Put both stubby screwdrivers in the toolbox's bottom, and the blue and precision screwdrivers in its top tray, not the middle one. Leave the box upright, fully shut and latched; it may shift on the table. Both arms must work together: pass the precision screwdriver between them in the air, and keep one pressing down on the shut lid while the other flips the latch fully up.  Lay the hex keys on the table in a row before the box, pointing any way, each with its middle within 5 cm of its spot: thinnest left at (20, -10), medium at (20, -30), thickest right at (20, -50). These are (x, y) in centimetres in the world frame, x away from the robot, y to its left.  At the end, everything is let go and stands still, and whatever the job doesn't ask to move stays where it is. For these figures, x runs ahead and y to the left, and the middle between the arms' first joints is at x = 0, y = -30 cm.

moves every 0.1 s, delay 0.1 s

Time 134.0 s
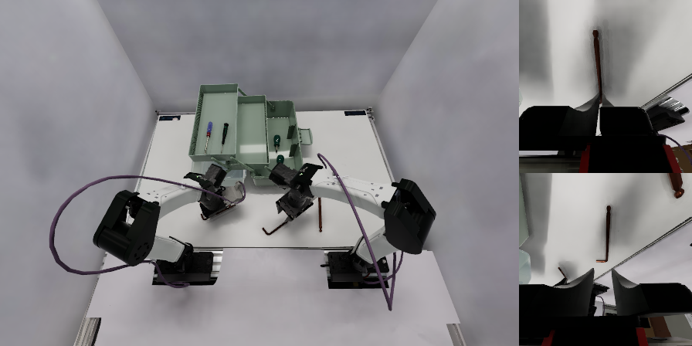C559 R520692320496600503560505420034 L452710327513599505544499410005

R504510496496502496500
R504510495496501495500
R504509496497501496500
R503505496498501497500
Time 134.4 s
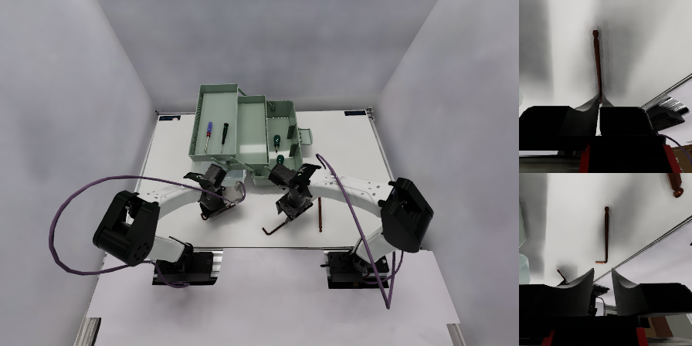C559 R520694320498600502559503420034 L452710328513599505544499410005

R502501497
R502501498
R502500499
hold
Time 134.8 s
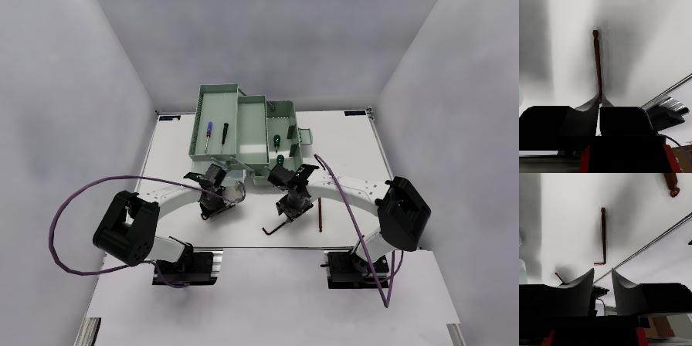C559 R521695319500600500558500419034 L452710328513599505544499410005

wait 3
R500515499
R500530499
R500540498
R500543499
R496532502
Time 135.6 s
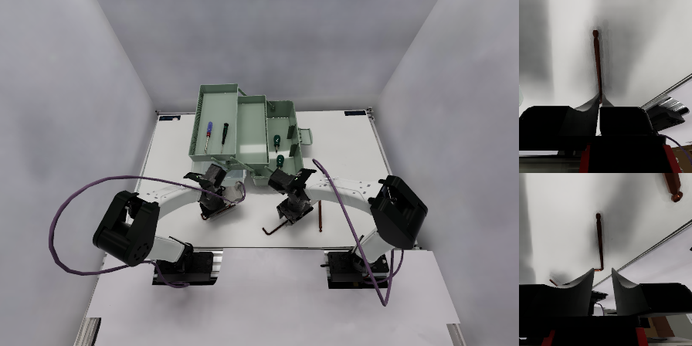C559 R522700318502600499559498419034 L452710328513599505544499410005

R493522504503500503500
R494515504503500503500
R496513503
R499512501
